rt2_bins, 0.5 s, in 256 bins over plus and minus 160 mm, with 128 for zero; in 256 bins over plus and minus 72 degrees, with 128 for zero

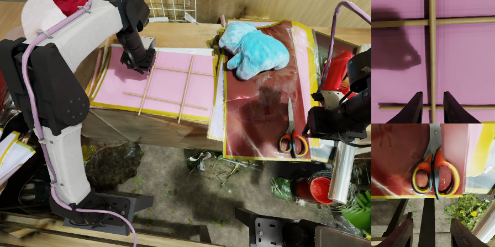R 263 -311 133, -1 0 -100, -4 -100 0, 33. L 465 209 90, 7 1 -100, -9 -100 -2, 20. Camera 87 -12 585, 36 10 -93, 12 -99 -6

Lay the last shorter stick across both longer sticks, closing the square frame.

0 128 128 128 128 128 128 160 103 148 174 128 128 127 197
